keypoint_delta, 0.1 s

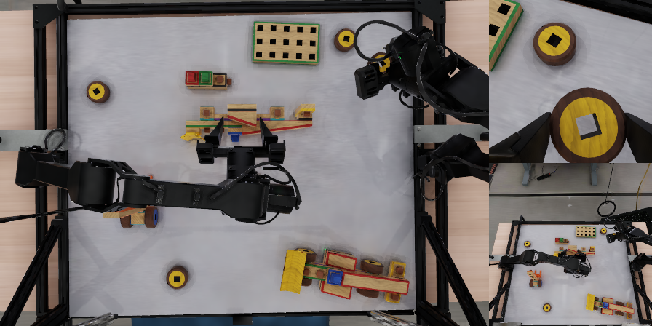R 304 782 223, -16 87 47, 95 0 33, 52. L -8 760 92, 1 50 87, 100 0 -1, 77. Camera 858, 0 100 0, 100 0 0

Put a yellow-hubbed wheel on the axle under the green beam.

R458466497518500497435500483 L487477499493503500494506493
